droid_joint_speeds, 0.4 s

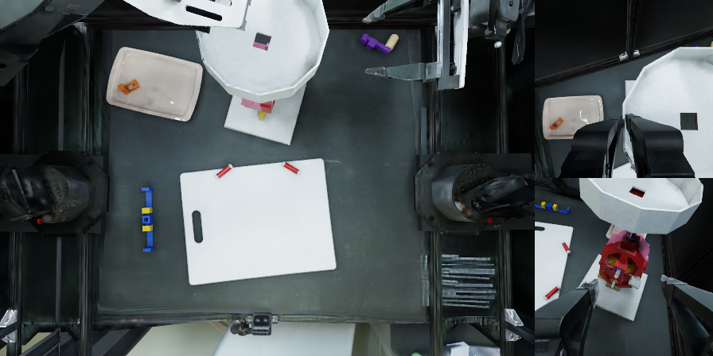R joints -66 -21 31 69 63 -103, 216 -162 311, -1 91 -41, 97 11 22, 61. L joints 23 14 -38 19 96 -46, 243 74 341, 39 -11 -91, -29 -96 -1, 2. Camera 15 -8 701, 3 -1 -100, 0 -100 1

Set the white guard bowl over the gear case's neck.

[0.02, 0.08, 0.04, 0.23, -0.07, -0.06, 0.00, 0.01, 0.05, -0.06, 0.02, 0.01, 0.00, 1.00]
